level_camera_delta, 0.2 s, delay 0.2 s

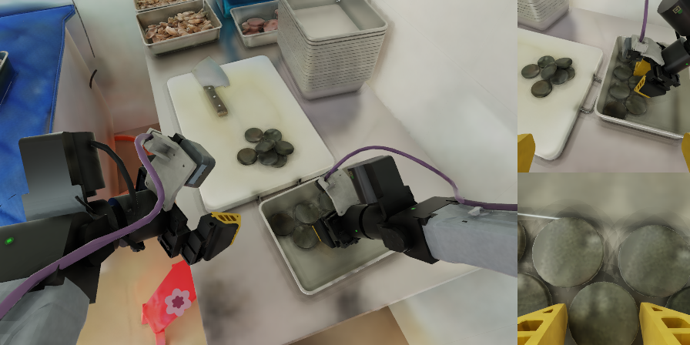R 139 572 290, -32 83 45, 82 0 57, 43. L -71 375 229, 68 48 55, 64 -2 -77, 93. Camera 593, -1 81 58, 100 1 0

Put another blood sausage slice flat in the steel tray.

R500484504505500501515 L500500500500500500500
